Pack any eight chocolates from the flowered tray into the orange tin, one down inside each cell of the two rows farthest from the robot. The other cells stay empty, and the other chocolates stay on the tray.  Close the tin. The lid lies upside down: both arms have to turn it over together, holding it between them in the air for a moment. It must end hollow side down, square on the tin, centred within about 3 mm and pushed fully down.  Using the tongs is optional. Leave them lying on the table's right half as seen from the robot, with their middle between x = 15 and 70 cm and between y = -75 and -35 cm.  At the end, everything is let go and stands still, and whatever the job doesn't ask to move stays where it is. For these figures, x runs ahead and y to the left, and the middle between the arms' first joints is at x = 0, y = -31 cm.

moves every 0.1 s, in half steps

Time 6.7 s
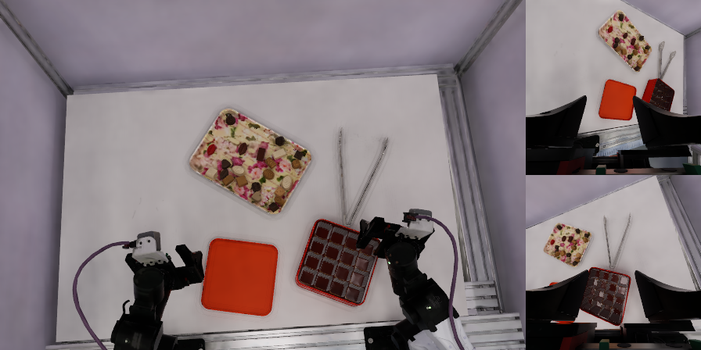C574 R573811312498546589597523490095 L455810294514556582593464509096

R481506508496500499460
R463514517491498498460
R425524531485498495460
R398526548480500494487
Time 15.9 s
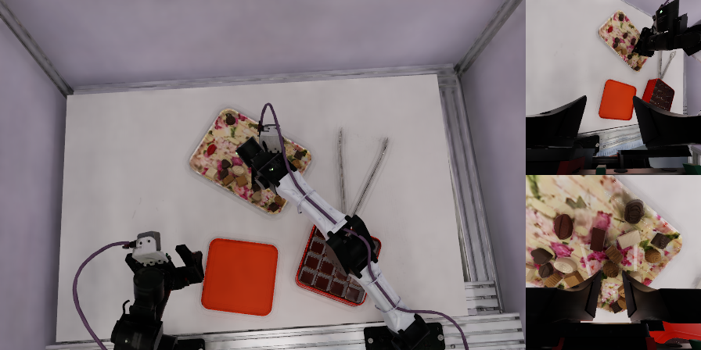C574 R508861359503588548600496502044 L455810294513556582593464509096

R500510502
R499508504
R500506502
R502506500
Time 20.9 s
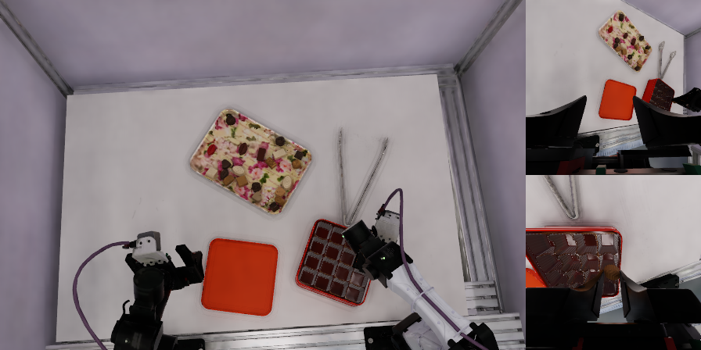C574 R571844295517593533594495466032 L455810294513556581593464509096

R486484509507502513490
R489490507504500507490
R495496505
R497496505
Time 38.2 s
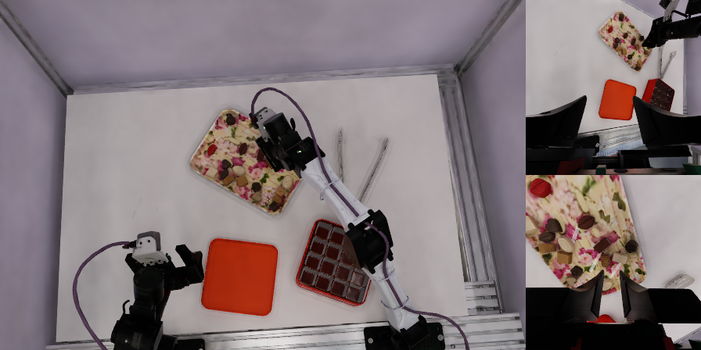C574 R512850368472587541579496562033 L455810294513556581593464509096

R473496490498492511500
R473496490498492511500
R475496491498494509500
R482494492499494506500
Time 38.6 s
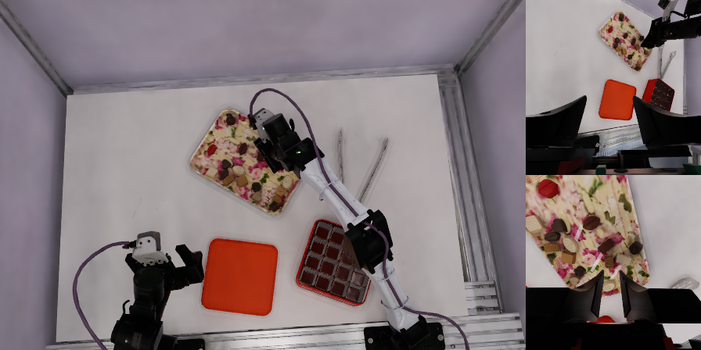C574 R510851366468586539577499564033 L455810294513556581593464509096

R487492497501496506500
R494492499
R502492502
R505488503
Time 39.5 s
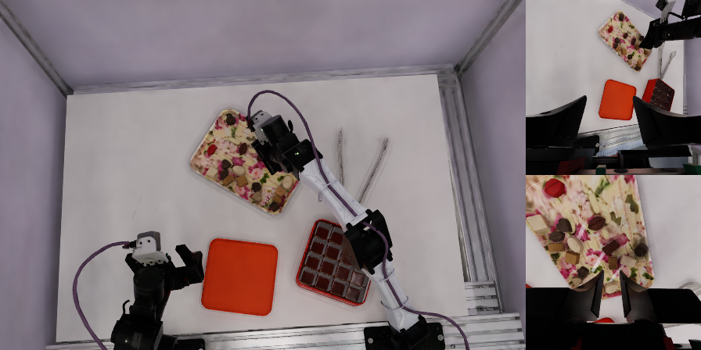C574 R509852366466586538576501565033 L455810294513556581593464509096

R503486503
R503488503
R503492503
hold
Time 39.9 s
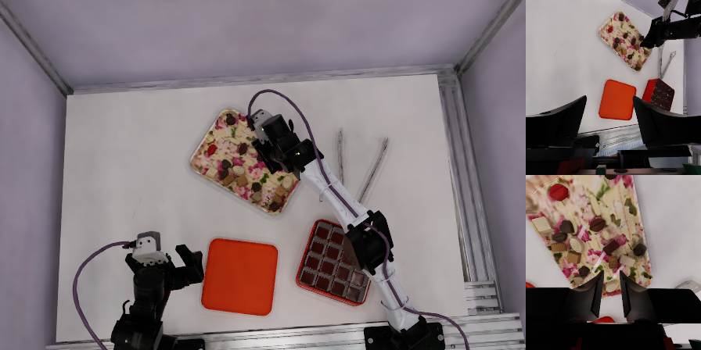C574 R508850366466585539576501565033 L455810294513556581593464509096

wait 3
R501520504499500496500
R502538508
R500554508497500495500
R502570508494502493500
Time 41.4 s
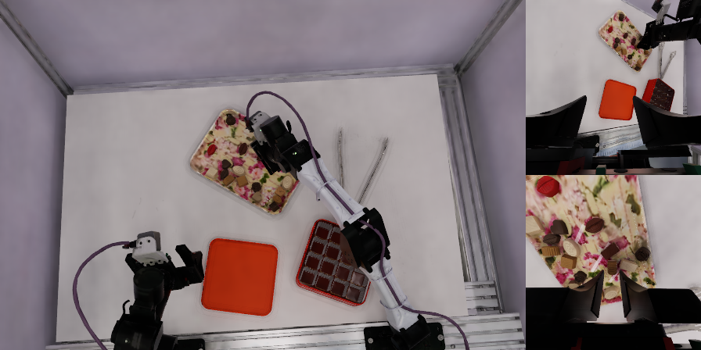C574 R508856367466586538576501565033 L455810294513556581593464509096

R506558499494502493500
R506558501494502493500
R505554497492502494500
R507542496495502495500
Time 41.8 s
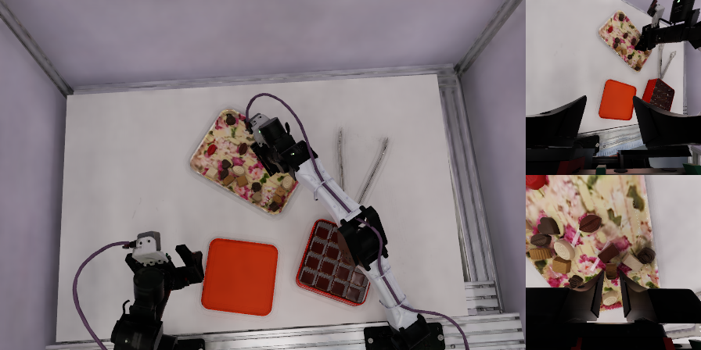C574 R508861367468587537576500565033 L455810294513556581593464509096

R503518497
R500500500
hold
hold
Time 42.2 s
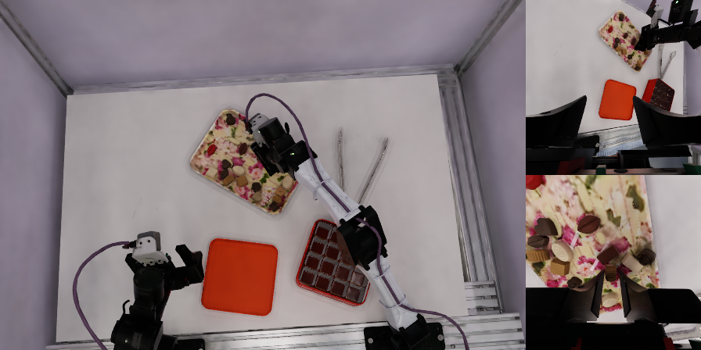C574 R508862368469587537576500565033 L455810294513556581593464509096

hold
R503500495
R503500495
R503500495
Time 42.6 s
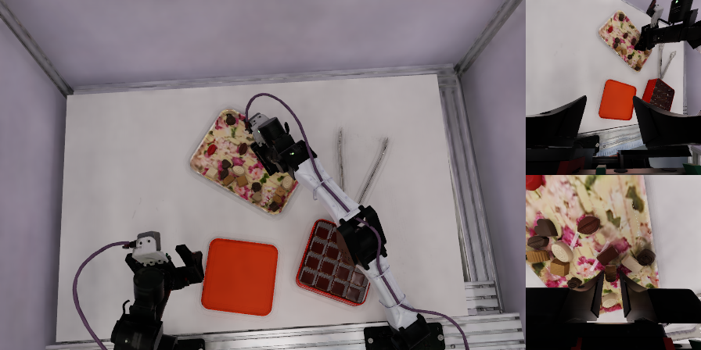C574 R508862368469587537576500565033 L455810294513556581593464509096

R503500495
R503500495
hold
hold
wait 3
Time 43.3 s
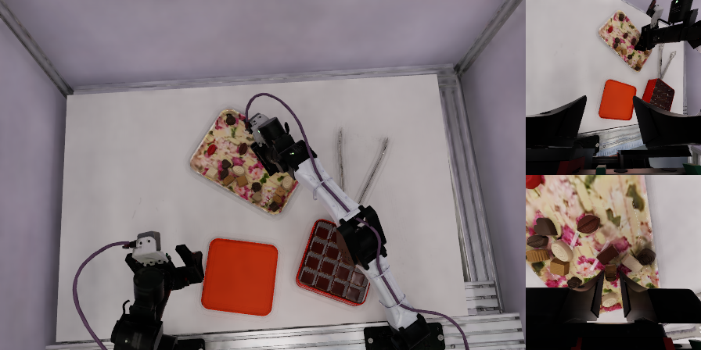C574 R508862368469588537576500565033 L455810294513556581593464509096

R502498498500500502474
R502494500500500502474
R500494498500498502482
R499494496500498502487
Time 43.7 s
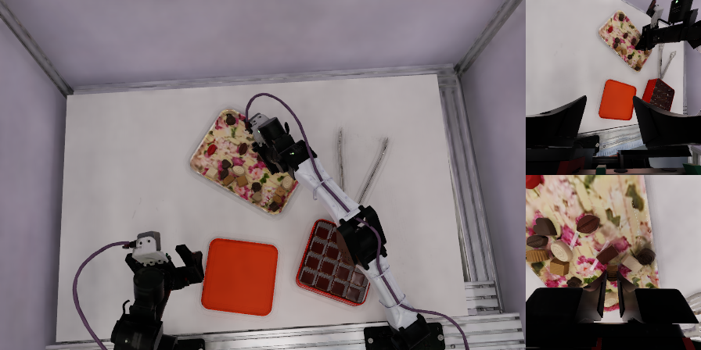C574 R508862368469588537576500565021 L455810294513556581593464509096

R496476499503498503487
R494456501508498506487
R504420489507494505490
R513384477505490505490
R530346452505482503490
R541314437507474505490
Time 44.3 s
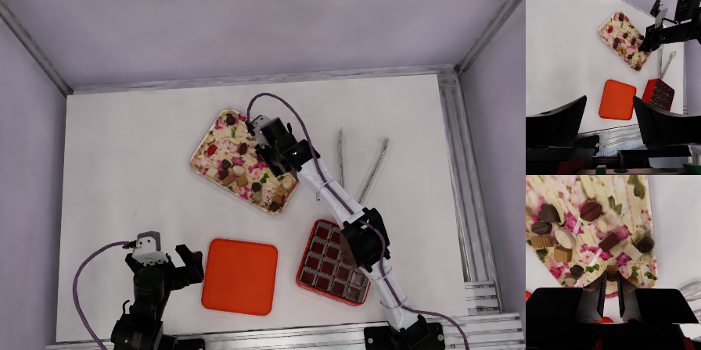C574 R512855362471590533574499567021 L455810294513556581593464509096

R563330408507468505490
R580362390505464503490
R592416372502462502490
R589448375502462502490
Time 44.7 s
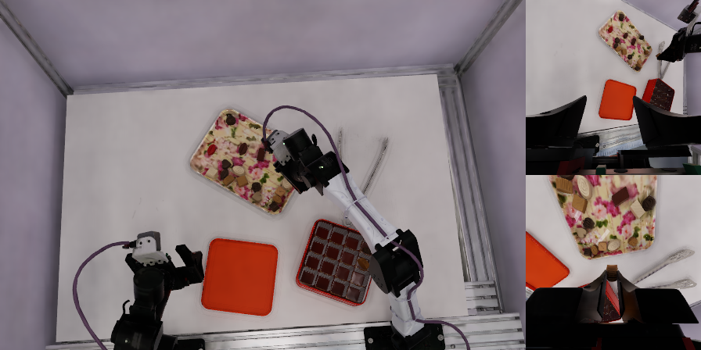C574 R524838346469591527566500575021 L455810294513556581593464509096

R585466376503462503490
R578466384508462506490
R575464387510462508490
R577464386510462510490
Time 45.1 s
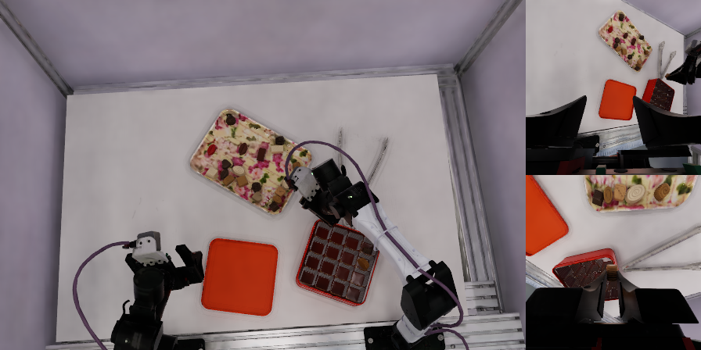C574 R542837321470594516553502585021 L455810294513556581593464509096

R577470386508462508490
R580478381506462507490
R568504394501466504490
R555530408501468504490
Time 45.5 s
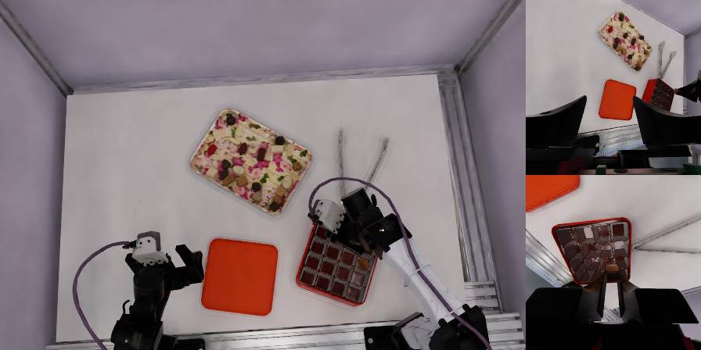C574 R556835303468594513540501591021 L455810294513556581593464509096

R530544442499476504490
R511550469501482506490
R493526497506488509490
R484508512509492512490
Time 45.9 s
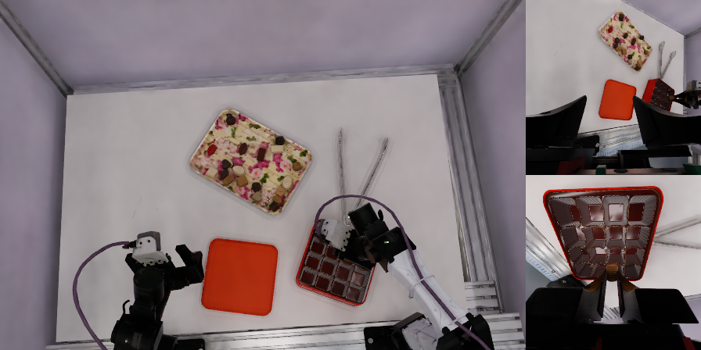C574 R561842296470595507534504594021 L455810294513556581593464509096

R481494515511494512490
R483492514509494512490
R484494510509494510490
R486494509507494511490
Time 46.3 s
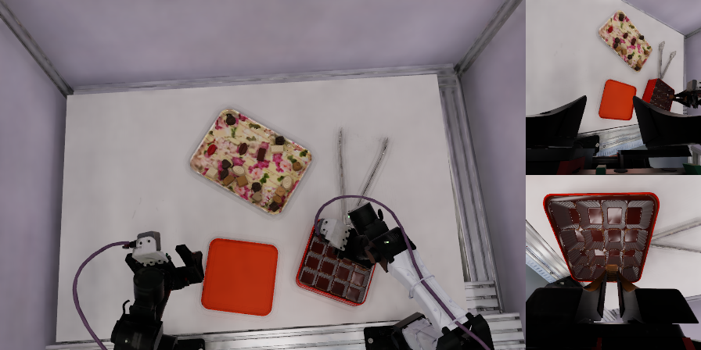C574 R560842297468594508533503594021 L455810294513556581593464509096

R487494507506496509490
R493496504504498507490
R496496501
hold
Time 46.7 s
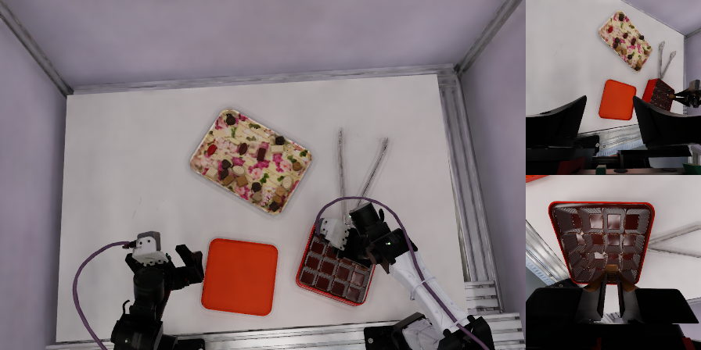C574 R558841298464593510532502595021 L455810294513556581593464509096

hold
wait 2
R497512503496500499490
R491524506494500499490
R491532506489500498490
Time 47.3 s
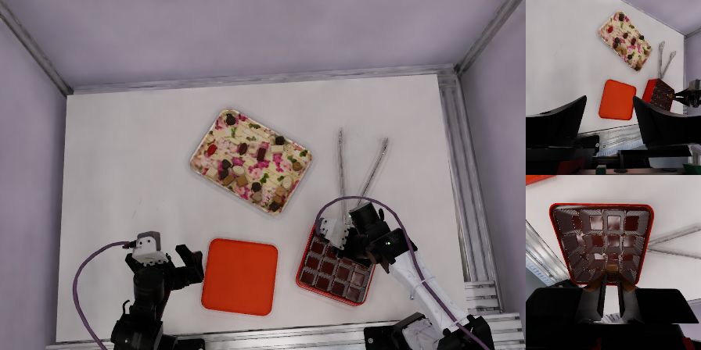C574 R558842298463593510532502595021 L455810294513556581593464509096

R495540503487500495490
R498548500484500491490
R498554500481500490490
R500558498481500490490
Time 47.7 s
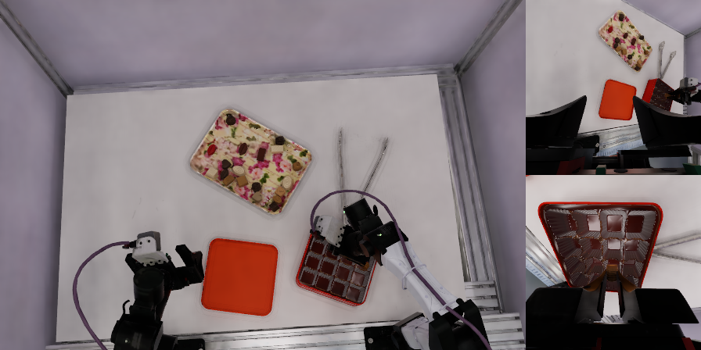C574 R557848299466594503532509594021 L455810294513556581593464509096

R500558498481500490490
R500538498488500492490
R500522498493500495490
R500512498495500497514
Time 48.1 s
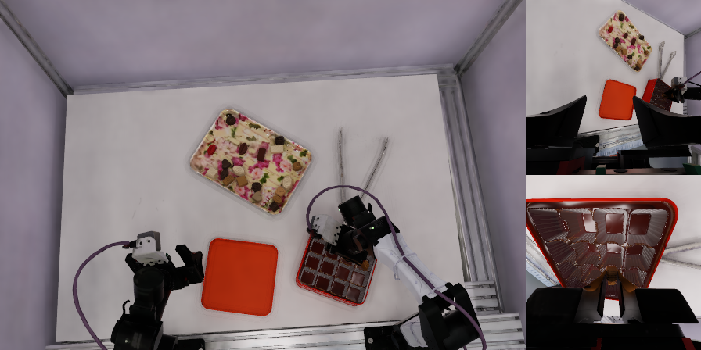C574 R557853299469595498532513594021 L455810294513556581593464509096

R501508496
R501508496
R503508495495500497494
R503508495495500497494
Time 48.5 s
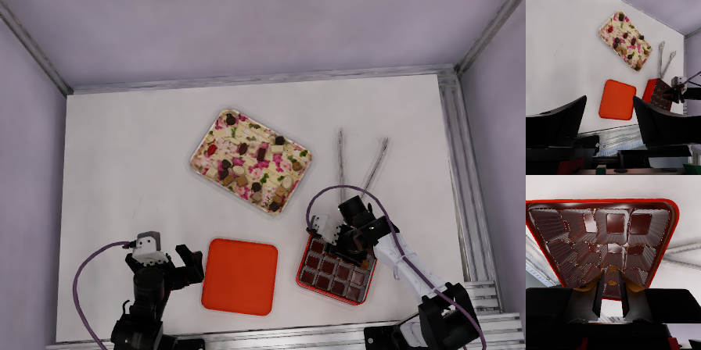C574 R557854299469595497532513594027 L455810294513556581593464509096

R503508495495500497495
R502504498
hold
hold
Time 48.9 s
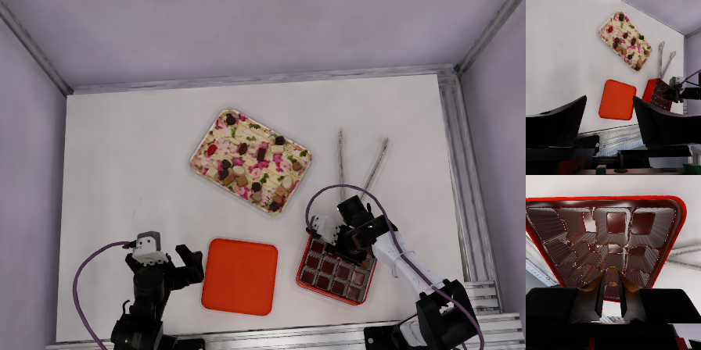C574 R557855299470595496532514594025 L455810294513556581593464509096

R500500500
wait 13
R500480500
R500460500
R498422502
R500390502
R485390540504516501500
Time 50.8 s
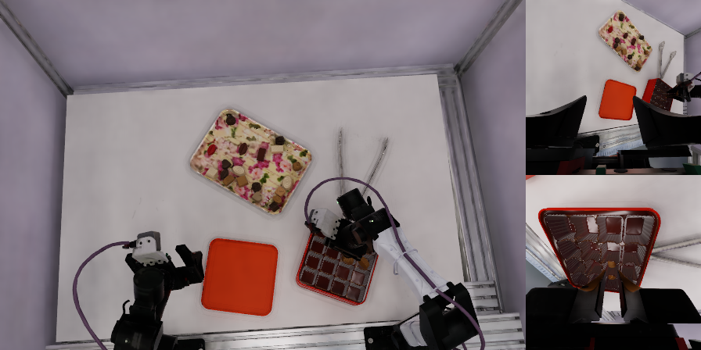C574 R555845302469595497532513594025 L455810294513556581593464509096

R470406575506530501500
R454446607506546499516
R447486627503556497516
R445512636503562497512
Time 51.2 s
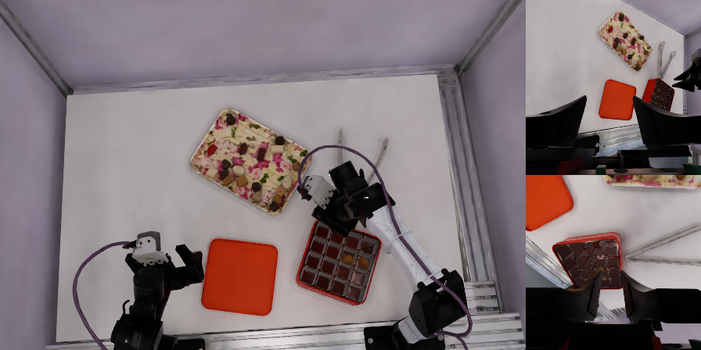C574 R548836319469595507549510587040 L455810294513556581593464509096

R441516645508564498500
R435512656515564501500
R430510661519564502500
R430512660519564504500
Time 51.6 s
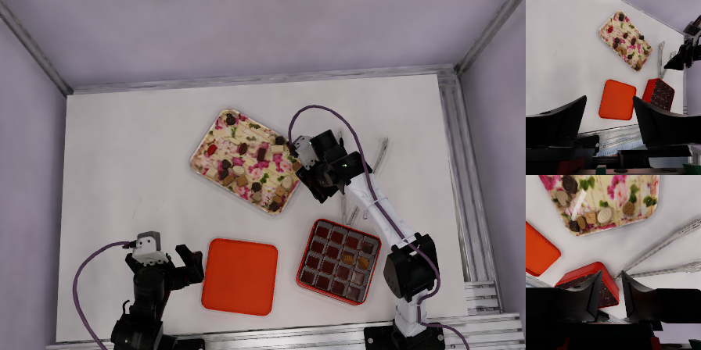C574 R538839343474594519571506570041 L455810294513556581593464509096

R429514656519564502500
R440524633517556502500
R453538607512550499500
R477548554503536497500
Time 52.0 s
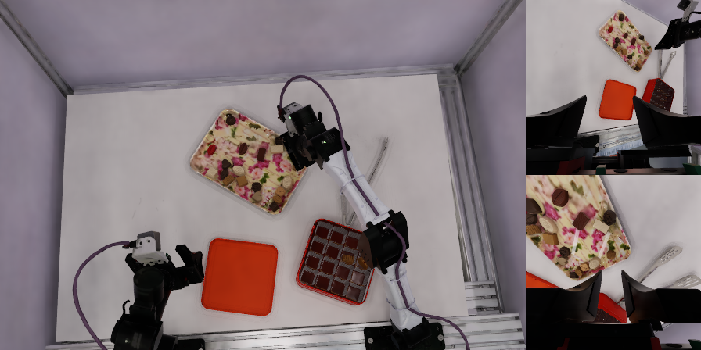C574 R528845365478592533586502551041 L455810294513556581593464509096

R488546529502524498500
R497528507502514498500
R497508505504510499500
R495502505506506499500
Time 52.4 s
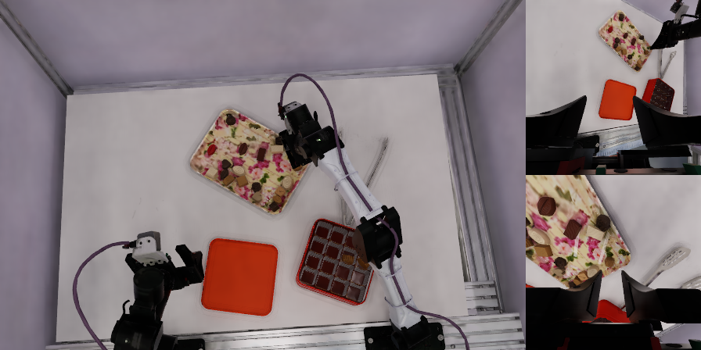C574 R528850367482593533590502545041 L455810294513556581593464509096

R493498506506504501500
R493498506506504501500
R493498506506502501500
R493492506506502501500
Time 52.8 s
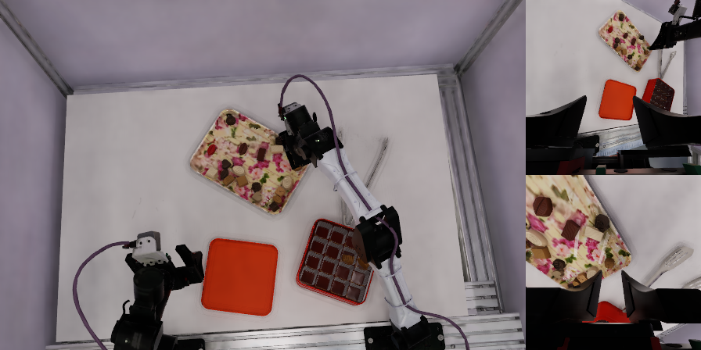C574 R528851367483593533590501543041 L455810294513556581593464509096

R493486506506502501500
R497486505
R501486504
R502488502
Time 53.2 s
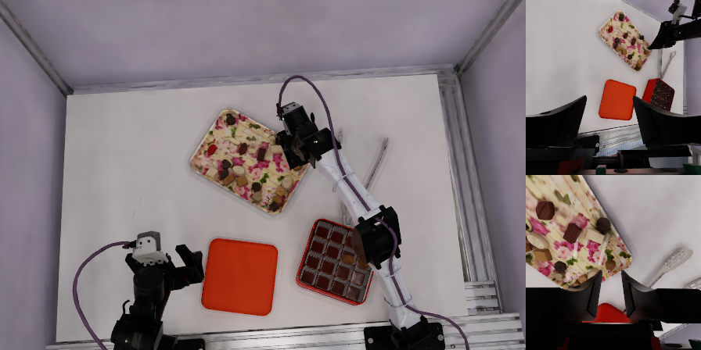C574 R527851367483592535590500543041 L455810294513556581593464509096

R502488502
R502488502
R502488500
R502488500
R502488500
R502490500
R502496500
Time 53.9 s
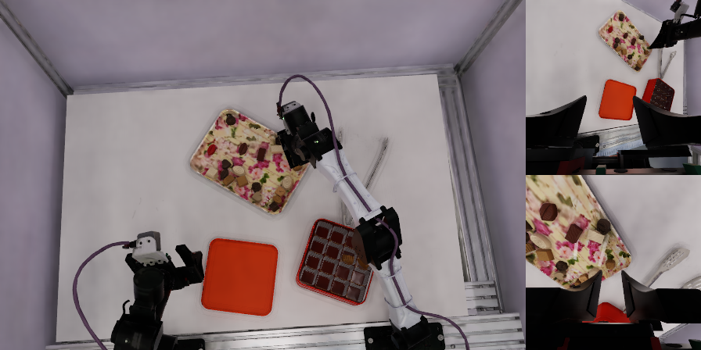C574 R527849368482592536590500543041 L455810294513556581593464509096

hold
hold
R502504500
R502504500
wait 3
R501504496498490498500
R499504494498482498500
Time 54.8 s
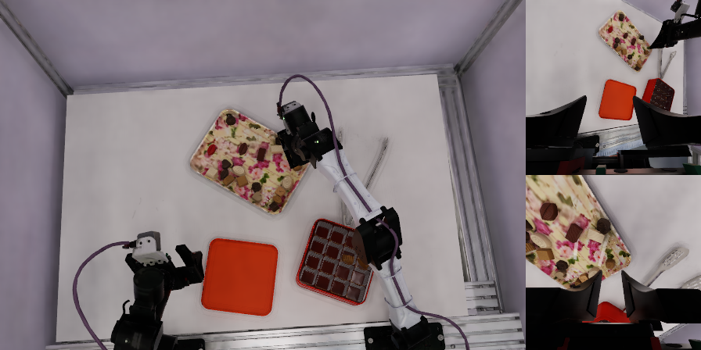C574 R527849367483592536590500543041 L455810294513556581593464509096

R498504490498466498500
R495506487496452499500
R495506485496442499500
R498506482493440497500
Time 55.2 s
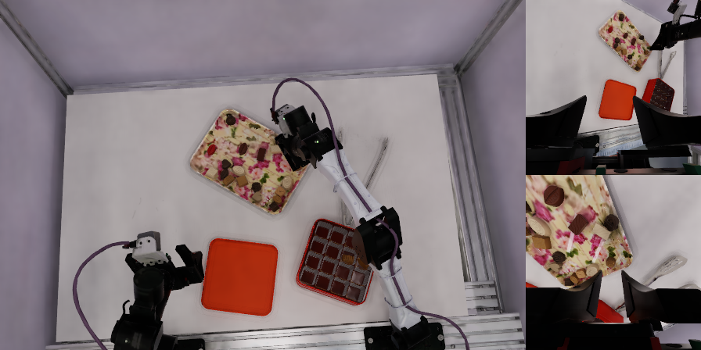C574 R526850366479592532582499557041 L455810294513556581593464509096

R499506486496448499500
R498504490496456501500
R497510495496468501500
R497508497496478501500
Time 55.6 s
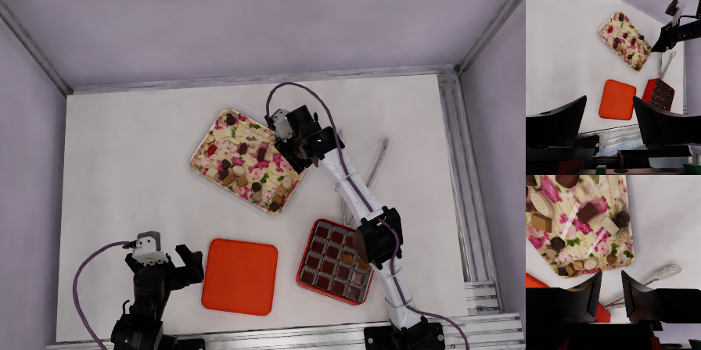C574 R527849364474593526569499572041 L455810294513556581593464509096

R496510499497486503500
R498518498496492501500
R499522496494494501500
R500522498494494501500
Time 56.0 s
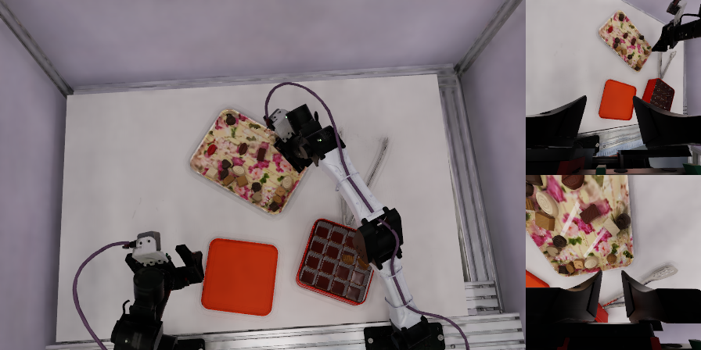C574 R526847364472593526566499575041 L455810294513556581593464509096

R500522498494496501500
R500522498
R498520498
R498516498
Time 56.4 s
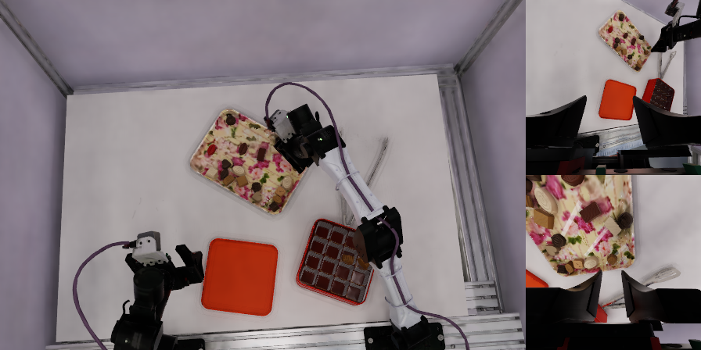C574 R527849364471593523565501576041 L455810294513556581593464509096

R498508500
hold
R498494502
R498494500
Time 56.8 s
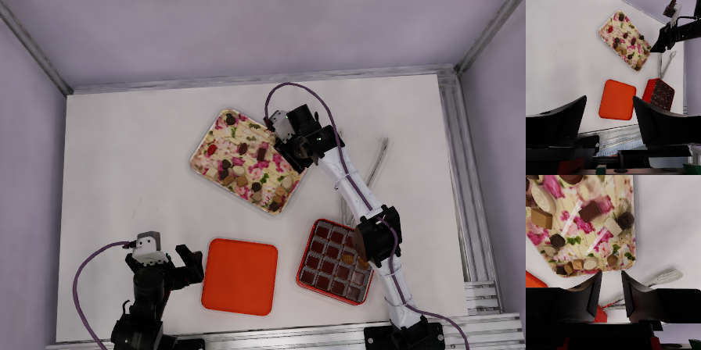C574 R526850364471593523565502576041 L455810294513556581593464509096

hold
hold
R498502500504488499500
R497506503505476497500
R497520503503478497500
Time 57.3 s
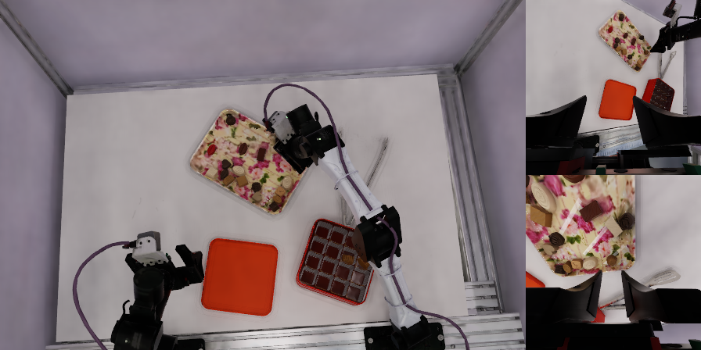C574 R526850364471593522563501578041 L455810294513556581593464509096

R496534501499484496500
R498552500495492497500
R498568500493494495500
R496566501493496497500
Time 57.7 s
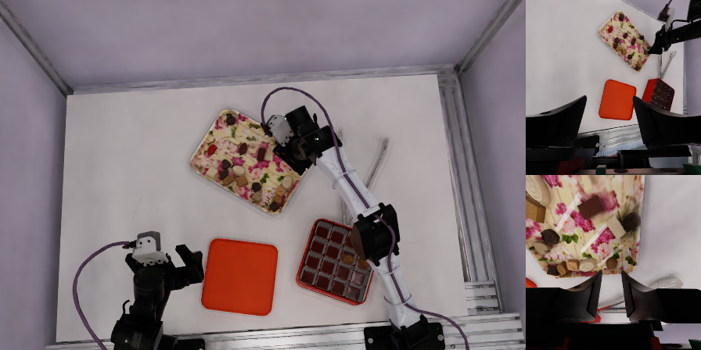C574 R527856364472594519558501582041 L455810294513556581593464509096

R496560501493498497500
R496546501
R496538501
R497524503
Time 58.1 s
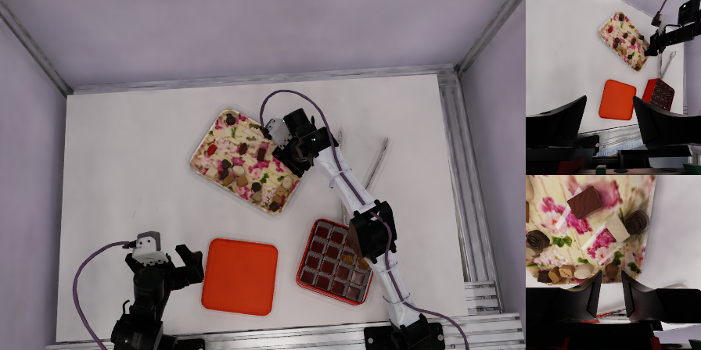C574 R527861364473595517558502582041 L455810294513556581593464509096

R497518503
R498516500
R498514498
R498514498
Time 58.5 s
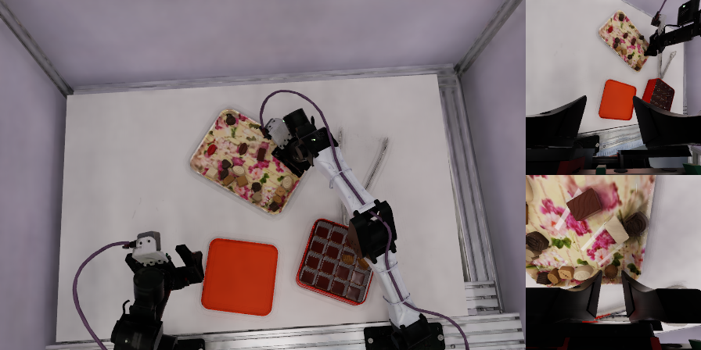C574 R526862364472595517558502582041 L455810294513556581593464509096

R500514498
R500514498
R499512496
R501512496
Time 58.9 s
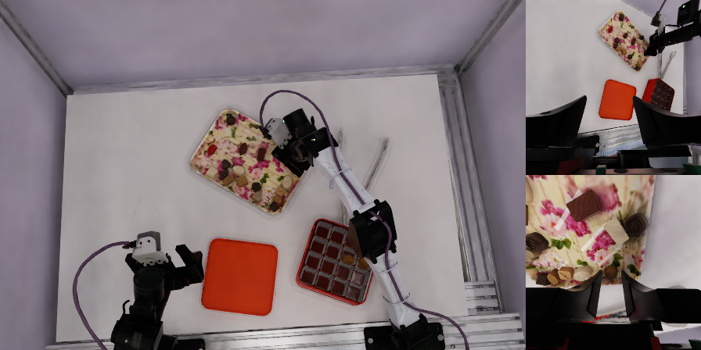C574 R526862365472594518558502582041 L455810294513556581593464509096

R500506498498498498466
R500502498500498500466
R500502498498500500477
R502502498498500500481
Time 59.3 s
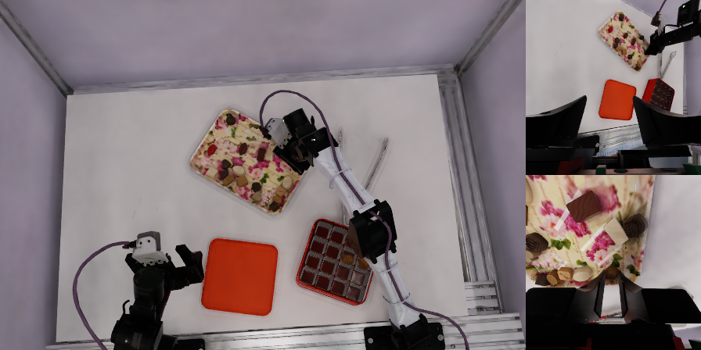C574 R526862365472594518557501582027 L455810294513556581593464509096

R498480500502500502481
R495458503507500505481
R506416488507496505490
R517376474505494503490
R535342439505486503490
R554312414507482503490
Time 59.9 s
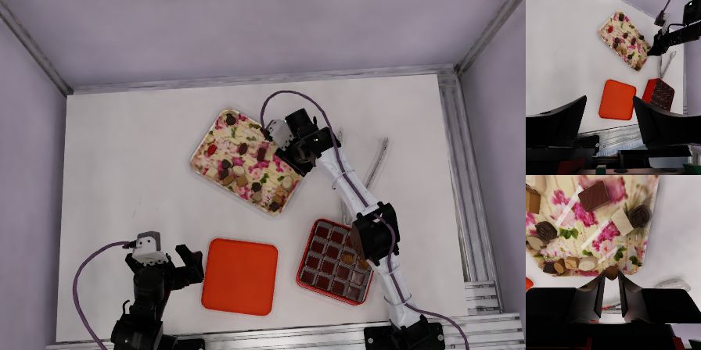C574 R528855360472595515554503584027 L455810294513556581593464509096

R577336380507478505490
R590372363509478504490
R598426353507478505490
R591456360507478505490
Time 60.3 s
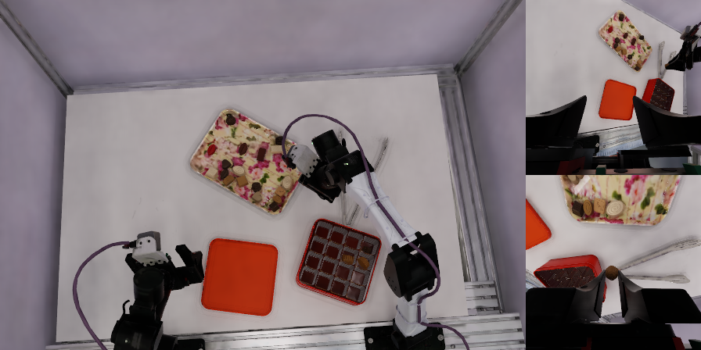C574 R543839336471595510546505589027 L455810294513556581593464509096

R585468370510478506490
R584468374512476508490
R572486391512478508490
R561504408512482506490
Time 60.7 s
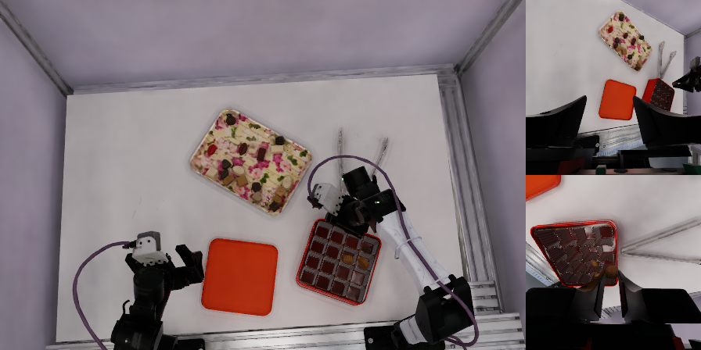C574 R558839314470595508537505593027 L455810294513556581593464509096

R533526447510486506490
R515538476507490505490
R500520502507494505490
R494502512510496506490
